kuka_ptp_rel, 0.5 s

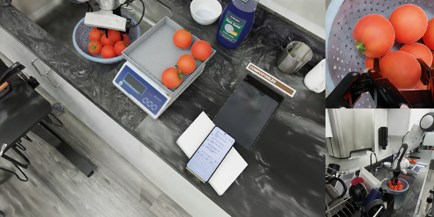R joints -17 49 -2 -113 6 161 -56, 549 -192 -72, 0 0 -100, -50 86 0, 57. Camera 135 -717 672, 35 22 -91, 63 -78 6

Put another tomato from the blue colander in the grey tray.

PTP_REL {A1 -1.51, A2 -12.41, A3 -2.22, A4 -3.59, A5 -1.05, A6 -8.48, A7 -4.33}
GRIP(17.5)
